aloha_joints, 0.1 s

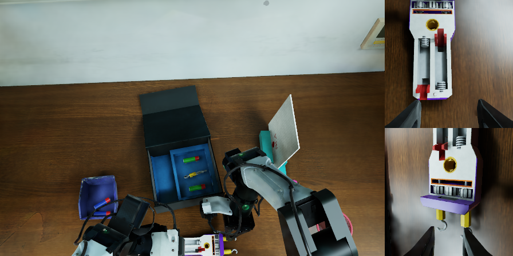R joints 20 112 70 -73 -24 -70, 208 -98 61, -50 25 -83, 86 0 -52, 24. L joints -27 77 33 -32 32 59, 169 62 68, -6 -58 -81, -100 2 6, 45. Camera 60 -7 941, 47 0 -88, -3 -100 -1
[-0.467, 1.337, 0.584, -0.558, 0.562, 1.034, 0.44, 0.356, 1.963, 1.224, -1.266, -0.417, -1.228, 0.23]

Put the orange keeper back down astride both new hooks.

[-0.627, 1.319, 0.711, -0.799, 0.347, 1.216, 0.43, 0.357, 1.940, 1.222, -1.277, -0.413, -1.226, 0.23]
